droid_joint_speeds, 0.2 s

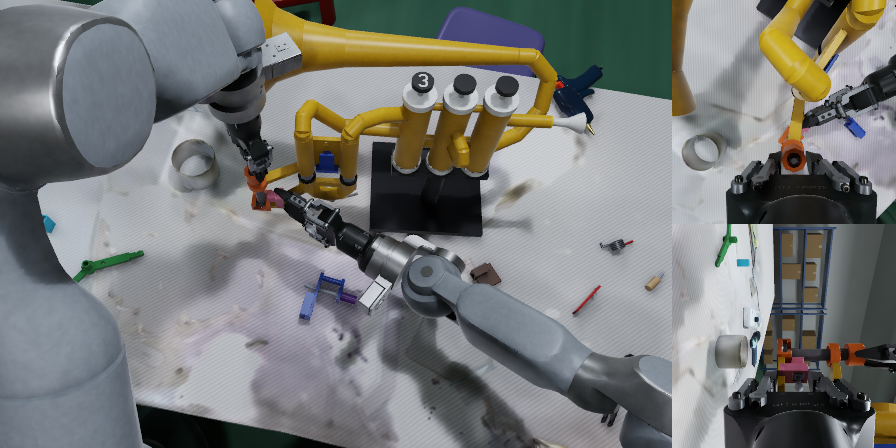R joints -19 75 -59 70 -41 7 22, 515 244 172, 36 93 -1, 0 1 100, 35. L joints 112 80 -28 -86 -112 31 42, 512 274 261, 0 -1 -100, -73 -68 0, 29. Camera 95 58 1046, 41 9 -91, 21 -98 0

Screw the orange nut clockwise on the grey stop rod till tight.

[0.00, 0.00, 0.00, 0.00, 0.00, 0.00, 0.00, 1.00, -0.02, -0.02, -0.06, -0.03, 1.49, -1.37, 0.49, 1.00]
